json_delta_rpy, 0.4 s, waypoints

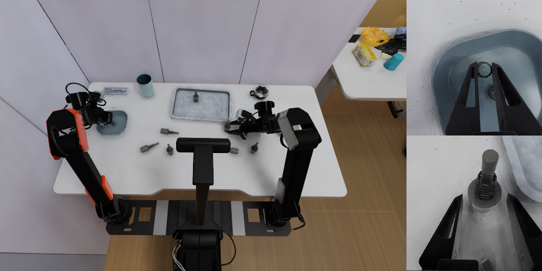R 359 -141 27, 23 82 -53, 96 -27 0, 43. L 410 414 48, 64 -14 -76, -21 -98 0, 14. Camera -163 -8 873, 49 -1 -87, 1 -100 2

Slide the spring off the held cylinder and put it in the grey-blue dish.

{"right": {"position": {"x": 1.6, "y": 10.5, "z": -12.9}, "rotation": {"roll": -0.2, "pitch": 0.0, "yaw": 0.0}, "grip": 0.15}, "left": {"position": {"x": -0.1, "y": -4.2, "z": -14.4}, "rotation": {"roll": -0.4, "pitch": 0.6, "yaw": -0.4}, "grip": 0.31}}
